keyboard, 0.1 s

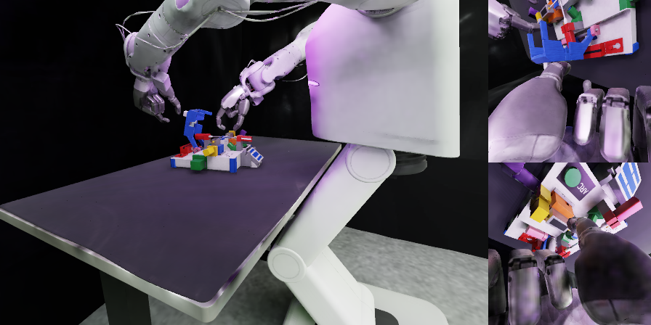R -56 121 961, -7 99 -8, 96 4 -28, 32, tips -40 -74 200, -37 -113 198, -18 -75 99, 1 -78 90, 19 -87 80. L -241 69 853, 56 74 37, -82 57 9, 35, tips -46 74 198, -44 119 199, -17 75 101, 3 76 93, 21 82 84. Camera 243, 0 26 97, 100 0 0

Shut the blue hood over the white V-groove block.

R> z2 L> a1 r4 w9 i2 l2
